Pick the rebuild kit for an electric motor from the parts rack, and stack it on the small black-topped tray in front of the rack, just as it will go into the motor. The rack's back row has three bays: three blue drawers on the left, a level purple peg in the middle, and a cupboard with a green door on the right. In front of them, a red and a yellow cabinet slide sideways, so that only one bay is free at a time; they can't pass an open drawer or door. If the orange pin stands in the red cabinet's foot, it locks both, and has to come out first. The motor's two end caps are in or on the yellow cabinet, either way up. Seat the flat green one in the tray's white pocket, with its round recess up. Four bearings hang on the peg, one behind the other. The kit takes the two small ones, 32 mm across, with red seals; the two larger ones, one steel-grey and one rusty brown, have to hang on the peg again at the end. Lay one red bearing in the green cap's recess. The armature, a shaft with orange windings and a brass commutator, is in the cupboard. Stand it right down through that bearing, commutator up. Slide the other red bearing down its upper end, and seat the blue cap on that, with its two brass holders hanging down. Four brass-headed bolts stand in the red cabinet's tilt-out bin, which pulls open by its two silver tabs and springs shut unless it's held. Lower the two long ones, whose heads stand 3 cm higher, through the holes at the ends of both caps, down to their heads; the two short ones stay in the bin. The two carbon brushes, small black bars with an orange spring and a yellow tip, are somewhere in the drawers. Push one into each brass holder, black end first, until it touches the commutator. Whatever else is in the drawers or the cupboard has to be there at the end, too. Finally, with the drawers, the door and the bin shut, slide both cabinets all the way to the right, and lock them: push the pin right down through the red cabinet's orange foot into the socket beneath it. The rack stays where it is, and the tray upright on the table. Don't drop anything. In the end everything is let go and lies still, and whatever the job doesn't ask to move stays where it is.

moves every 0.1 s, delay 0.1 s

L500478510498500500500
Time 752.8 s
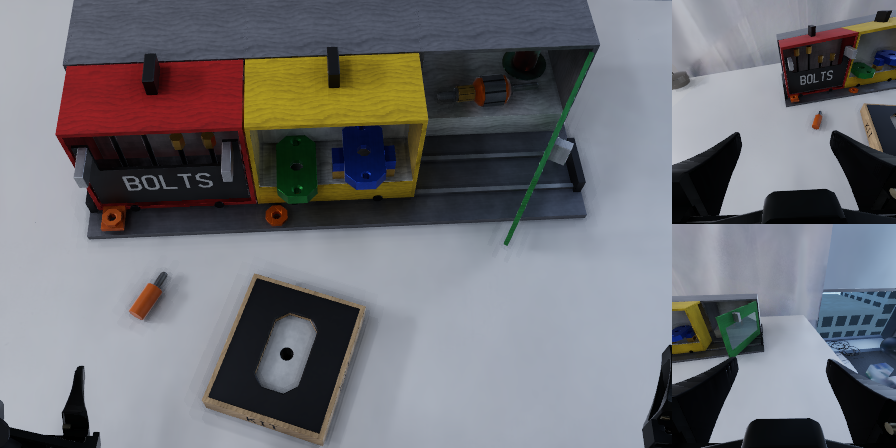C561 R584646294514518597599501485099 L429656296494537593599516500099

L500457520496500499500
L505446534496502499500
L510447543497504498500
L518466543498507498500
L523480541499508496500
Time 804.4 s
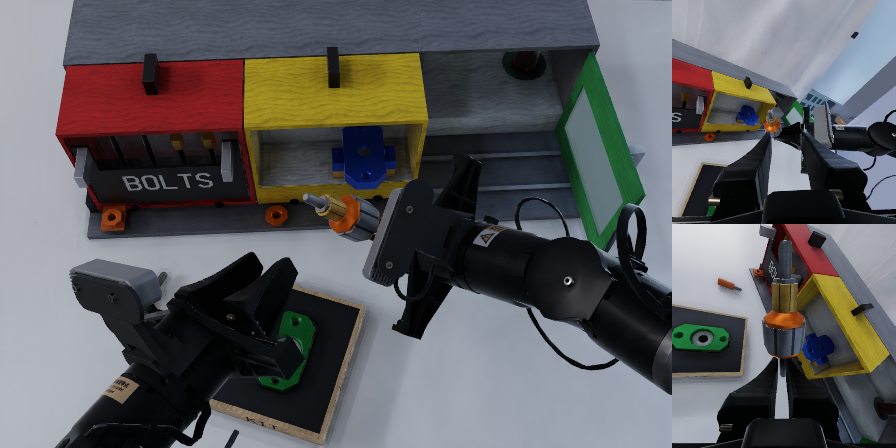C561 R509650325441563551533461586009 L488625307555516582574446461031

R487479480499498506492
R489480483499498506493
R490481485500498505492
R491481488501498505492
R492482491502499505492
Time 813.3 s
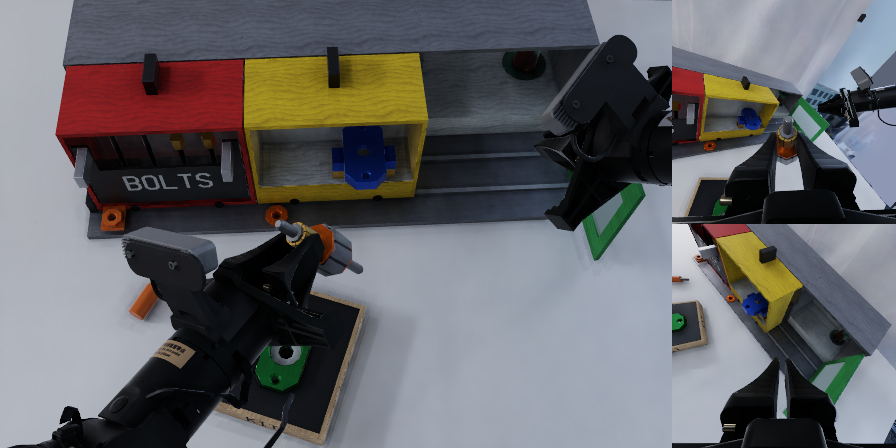C561 R551636345459573554562480575006 L494629314553519582579454459020

R526503518496505502500
R530504518495505502500
R526504516496504502500
R528504516496505503495
R529505517496505503495
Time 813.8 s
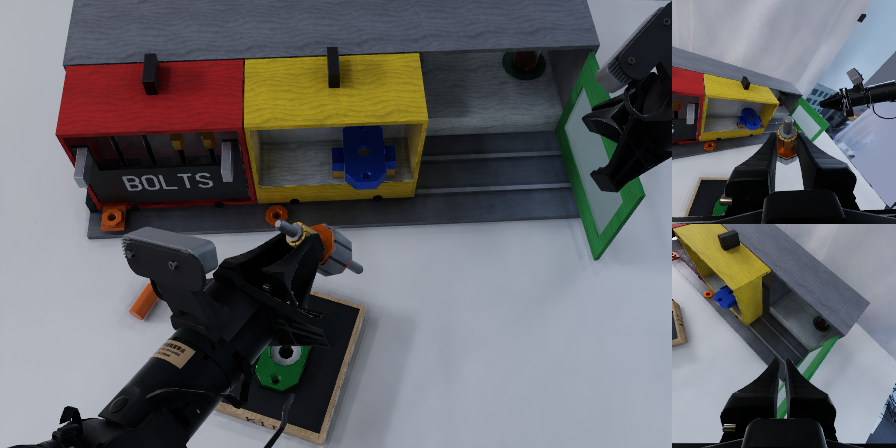C561 R563637352461575554568484571000 L494629314553519582579454459020

R533507519496506503500
R534509520495506504500
R532514520495506504500
R529519520494506504500
R519525517494504504500
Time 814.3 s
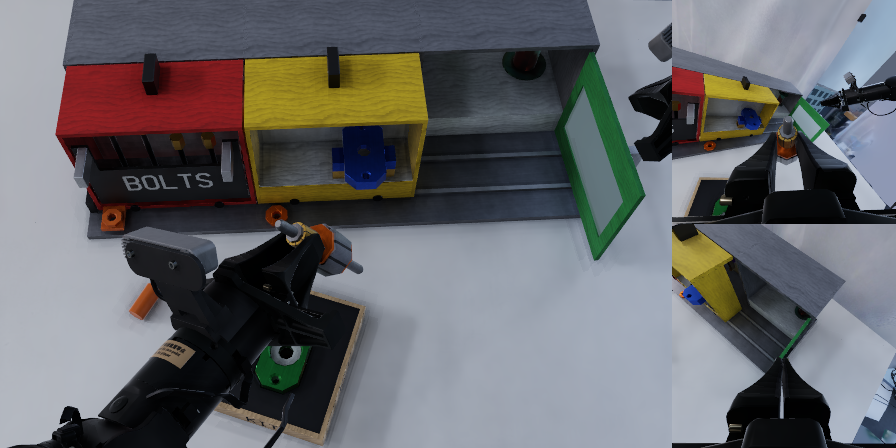C561 R576641360464576554575490565000 L494629314553519582579454459020

R510530515494504504500
R501533512494503504500
R498533513495503504500
R497523509497502503500
R497514505
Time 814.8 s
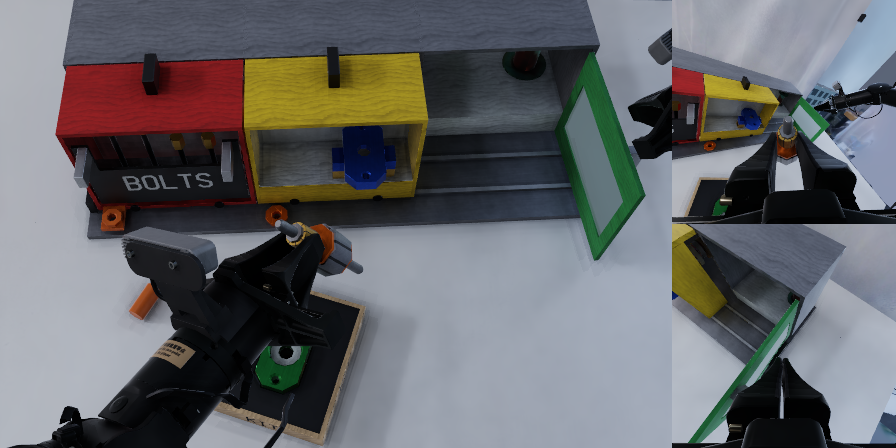C561 R579652364463579549578498562000 L494629314553519582579454459020

R485507501499504501500
R474504498500507501500
R465503498500514501500
R464500500500518501500
R464498506500521501500
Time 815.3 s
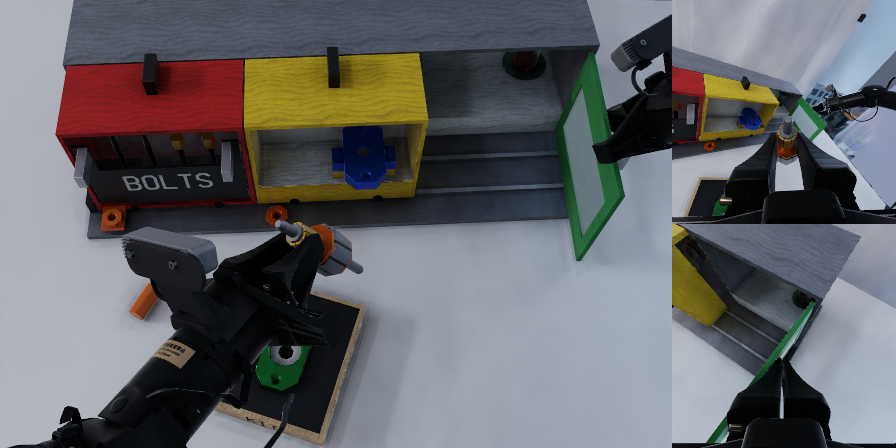C561 R569654364469579553585498552000 L494629314553519582579454459020

R464498511501522502500
R466497516501522502500
R469497520501522502500
R474497527501521501500
R480498530501519501500
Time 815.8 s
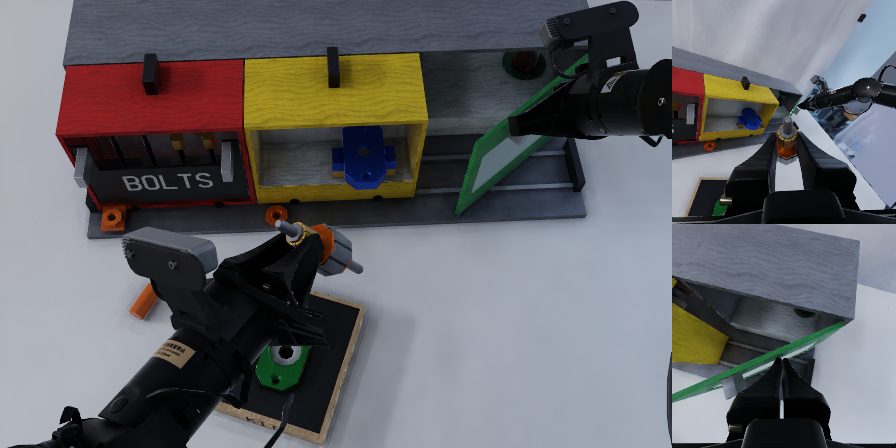C561 R556654370486579560597499524000 L494629314553519582579454459020

R487499524501514501500
R492499520501511500500
R494499519501509500500
R495500518501507499500
R497500512501504500500
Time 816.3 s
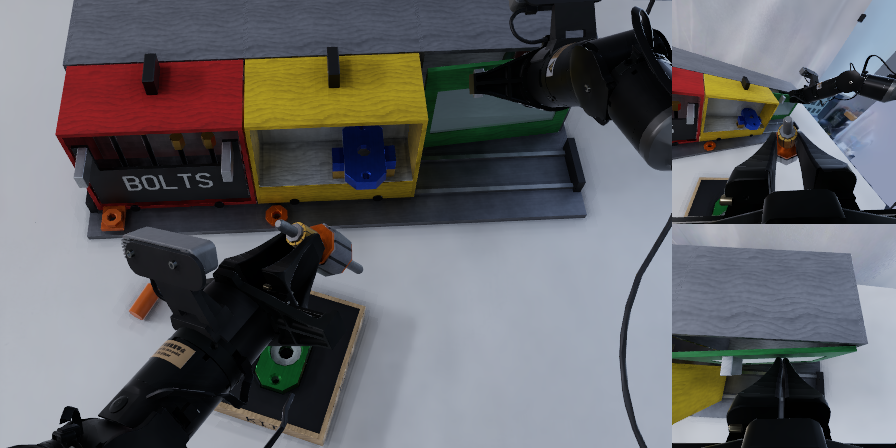C561 R552654378496578562600500507000 L494629314553519582579454459020

R498500507
R499500502
R499501499
R499501496
R499500494
